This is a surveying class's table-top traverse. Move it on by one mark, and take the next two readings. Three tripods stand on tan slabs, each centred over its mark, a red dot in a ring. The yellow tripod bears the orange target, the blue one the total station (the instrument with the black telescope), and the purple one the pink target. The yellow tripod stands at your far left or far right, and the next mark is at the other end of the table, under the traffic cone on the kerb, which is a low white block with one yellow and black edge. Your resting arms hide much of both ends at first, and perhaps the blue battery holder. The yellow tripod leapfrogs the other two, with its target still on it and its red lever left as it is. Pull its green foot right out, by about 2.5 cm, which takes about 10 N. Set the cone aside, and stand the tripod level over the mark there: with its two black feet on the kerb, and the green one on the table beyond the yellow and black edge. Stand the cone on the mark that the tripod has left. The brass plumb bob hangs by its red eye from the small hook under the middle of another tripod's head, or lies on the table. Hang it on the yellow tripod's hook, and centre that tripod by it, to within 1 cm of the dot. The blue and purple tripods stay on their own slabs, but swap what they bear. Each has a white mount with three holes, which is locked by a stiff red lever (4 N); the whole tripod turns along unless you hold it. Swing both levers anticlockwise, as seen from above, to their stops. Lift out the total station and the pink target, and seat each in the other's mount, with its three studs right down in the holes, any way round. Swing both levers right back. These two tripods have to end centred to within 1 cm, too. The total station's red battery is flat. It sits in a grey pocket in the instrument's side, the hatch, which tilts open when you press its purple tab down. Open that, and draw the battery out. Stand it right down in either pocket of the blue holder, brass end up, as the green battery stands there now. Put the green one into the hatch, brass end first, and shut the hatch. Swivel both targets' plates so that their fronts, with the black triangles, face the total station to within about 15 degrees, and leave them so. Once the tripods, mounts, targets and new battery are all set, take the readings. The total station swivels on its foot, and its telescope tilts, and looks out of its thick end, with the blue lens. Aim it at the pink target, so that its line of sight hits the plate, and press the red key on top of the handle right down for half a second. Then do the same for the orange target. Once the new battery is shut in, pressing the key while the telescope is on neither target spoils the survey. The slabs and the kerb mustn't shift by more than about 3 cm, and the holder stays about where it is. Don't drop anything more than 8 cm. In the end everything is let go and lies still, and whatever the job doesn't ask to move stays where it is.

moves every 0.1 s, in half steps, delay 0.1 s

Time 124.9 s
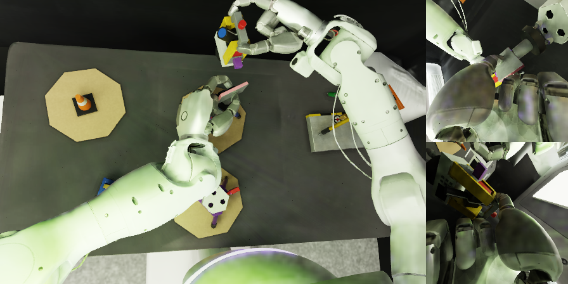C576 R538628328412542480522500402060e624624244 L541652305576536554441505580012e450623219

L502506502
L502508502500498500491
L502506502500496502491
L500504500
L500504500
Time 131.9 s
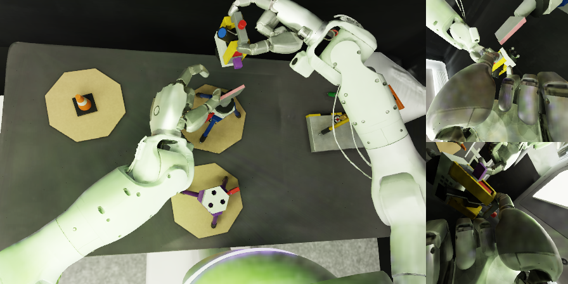C576 R538628328412542480522500402060e624624244 L527648306577532555442502581035e442627208

L483506507
L486506505502502500500e497512488
L488504505e499514490
L488508503
L490506503
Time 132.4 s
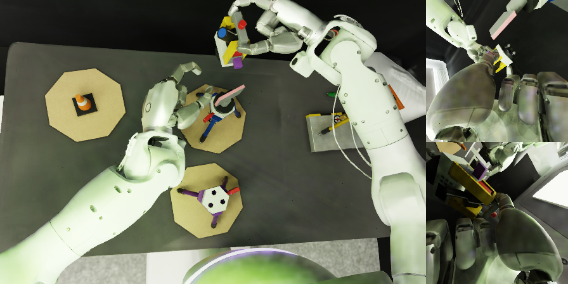C576 R538628328412542480522500402060e624624244 L523649308578532554442501582035e442629206

L492506503
L492506503498502500500
L492506501
L492504501
L494504502
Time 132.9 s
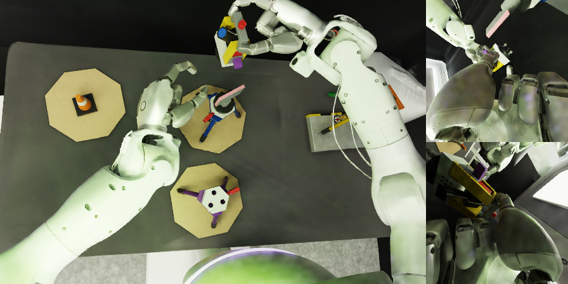C576 R538628328412542480522500402060e624624244 L520651309578532553443502582035e441629205

L496504502
L496504502
L494504502
L494504502
L494504502500502500500
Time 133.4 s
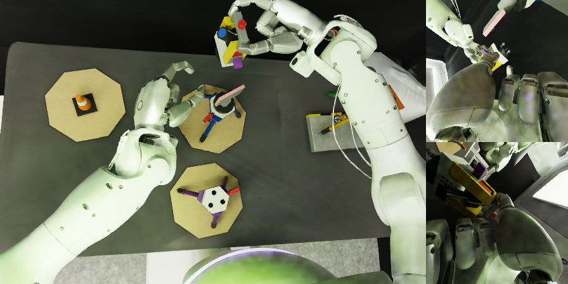C576 R538628328412542480522500402060e624624244 L519652309578532553443502582035e441629205

L494504502
L494504502
L496504502
L496504502
L496504502
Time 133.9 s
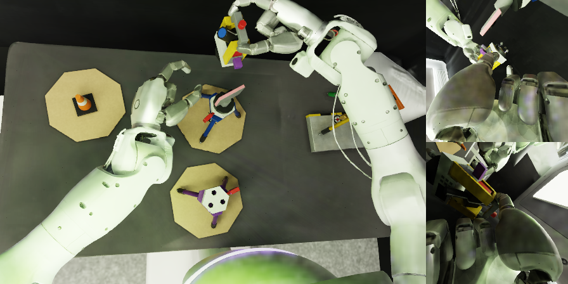C576 R538628328412542480522500402060e624624244 L517653310579532553444501583035e441629205

hold
hold
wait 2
R497492488500496504490e504500498
R489474455495486510490e517504493
R482456415493474516490e531508486
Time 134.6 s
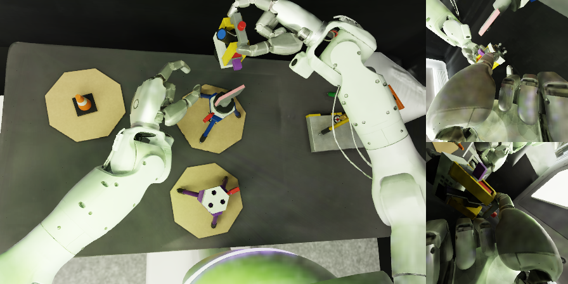C576 R537626325411540477525499403060e625624243 L517653310579532553444502583035e441629204

R482448386491468517490e541508481
R488448379489466517490e544508477
R496458391491470513490e537506481
R501476430495482508490e525504486
R504492476498494504490e510502495
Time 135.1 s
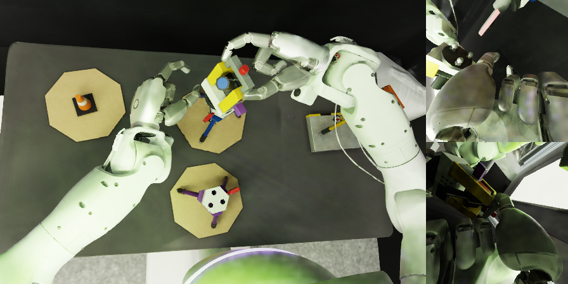C576 R533614297417524450551497414060e634626239 L517653310579532553444502583035e441629204

hold
hold
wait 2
R499510486500496498490e502506496
R496540450502488494490e509522485
R492572407507480490490e518540471
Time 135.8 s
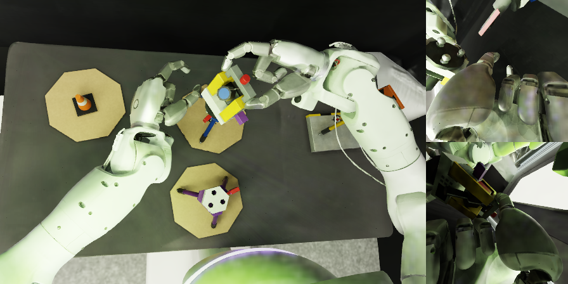C576 R533616292419524447554497416060e636628237 L517653310579532553444502583035e441629204

R497590373509472489490e525550458
R504594354509468487490e528554448
R510586350509468489490e528550444
R514570363509472491490e526542446
R514550391509478493490e519530455
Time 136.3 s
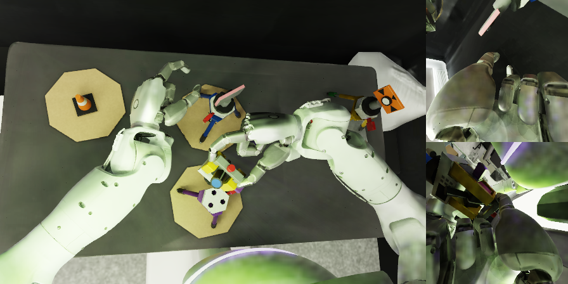C576 R533638255439538430575497434060e642640226 L517653310579532553444502583035e441629204

R511526433504486496490e512516473
R504510476e505506490
R500502496
hold
hold
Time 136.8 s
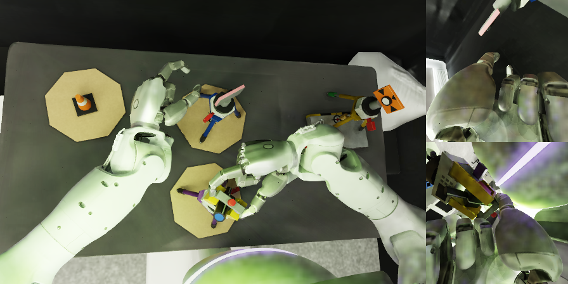C576 R535643243447541426580497440060e644644220 L517653310579532553444502583035e441629204

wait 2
R500504500
R500508500
R500510500
R500508500
R500508500
R498508500
R498506500
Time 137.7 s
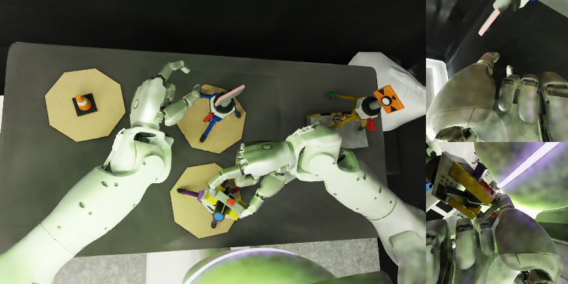C576 R535646243447541426580497440060e644644219 L517653310579532553444502583035e441629204

R500504500
R500506500
R500508500
R500506500
R500506500
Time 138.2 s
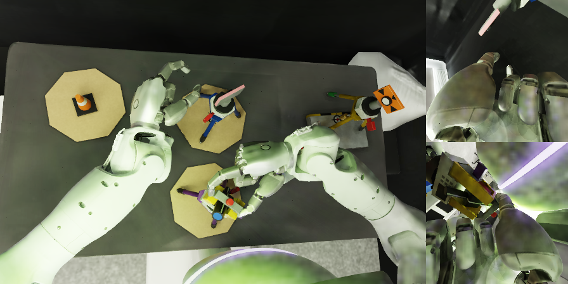C576 R535647243447541426580497440060e644645219 L517653310579532553444502583035e441629204

R498508498
R498508498
R500504500
hold
hold
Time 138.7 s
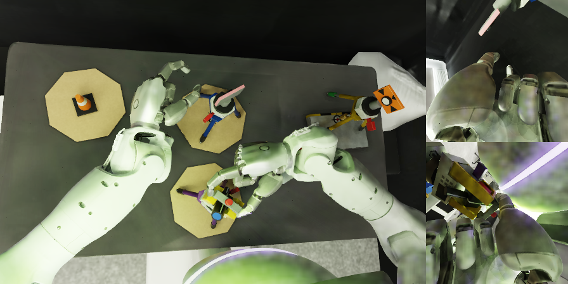C576 R535649243447541426580497440060e644645219 L517653310579532553444502583035e441629204

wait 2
R500504500
R500508500
R500508500
R500506500
R498506500
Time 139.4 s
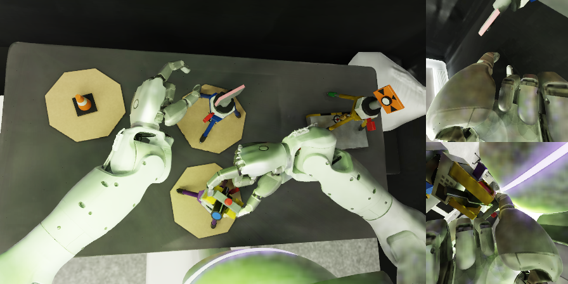C576 R535650243447541426580497440060e644645219 L517653310579532553444502583035e441629204

R498506498
R500506498
R502506500
R502508500
R502510498
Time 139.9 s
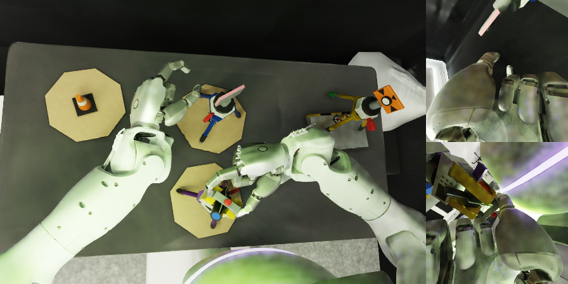C576 R535651243446541426580498440060e644645218 L517653310579532553444502583035e441629204

R502512498
R502512500
R502514500
R502514500
R502514500
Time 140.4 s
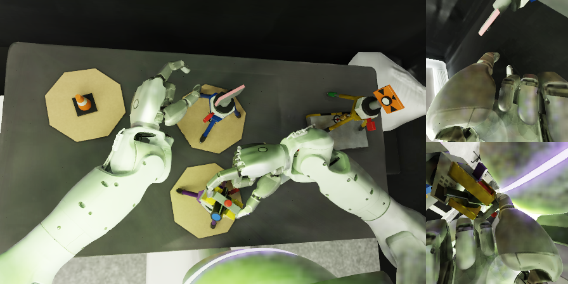C576 R535651243446540426580499441060e644646218 L517653310579532553444502583035e440629204

R502514500
R502514502
R502514502
R502514500
R502514500
R502514502
R502514502
R502514500
R502514500
R502514502
R502514502
R502514502 L502504496496504500500e498498498
R502514502 L507516486486510497500e494492498
R502514500 L514528475476516494500e490486495
R502514500 L521534459466522494500e488482495
R502514502 L524536446461526491500e484476493
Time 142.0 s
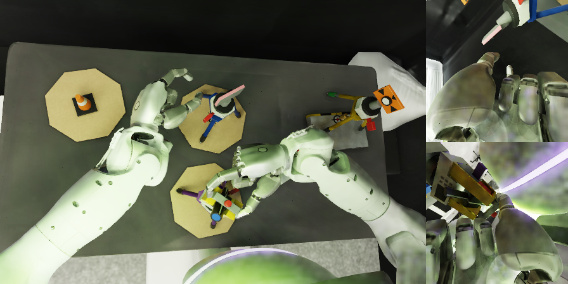C576 R535651243446539426580499441060e644646218 L520658305584536540452515587035e439627204

R502514502 L525532434459530489500e485474491
R502514502 L525522424457532485500e485474489
R502514502 L522510421459530483500e485476489
R502514502 L517498425463528481500e487478489
R502514502 L513490435469522482500e489480489
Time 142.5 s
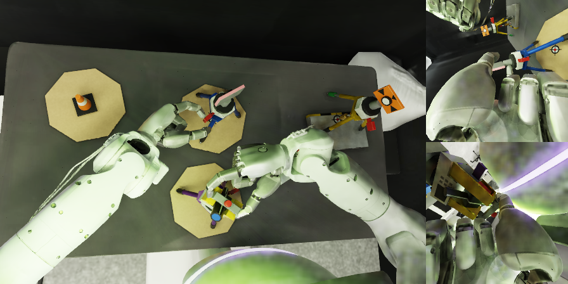C576 R535651243446539426580499441060e644646218 L526664286595531499483555582035e435621201

R502514502 L509488451479516486500e491486491
R502514502 L504492472488510493500e496492496
R502514500 L501496490496504498500e498498500
R502514500
R502514502
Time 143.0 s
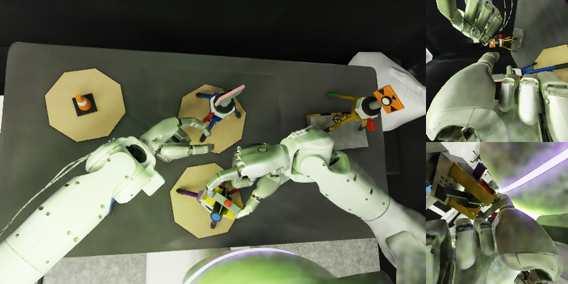C576 R535651243446539426580499441060e644646218 L528662277596522485496566575035e434618201

R502514502
R502514502
R502514502
R502514502
R502514502
R502514502
R502514502
R502514502
R502514500
R502514500
R502514502
R502514502 L510510495498508502500e505502510
R502514502 L534534478491526509500e522508534
R502514502 L557560458487544519500e538512557
R502514502 L562574444486554527500e553512570
R502514502 L550574441486556529500e559508568
